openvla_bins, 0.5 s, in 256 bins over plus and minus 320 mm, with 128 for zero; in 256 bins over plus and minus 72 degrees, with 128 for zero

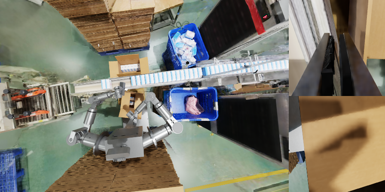R -120 307 1206, -5 15 99, 10 -98 15, 87. L -267 -90 1151, 6 -2 100, -9 100 3, 4. Camera 1592, 0 -4 -100

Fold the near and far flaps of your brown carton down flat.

129 128 140 130 130 127 235 128 129 138 128 127 128 9
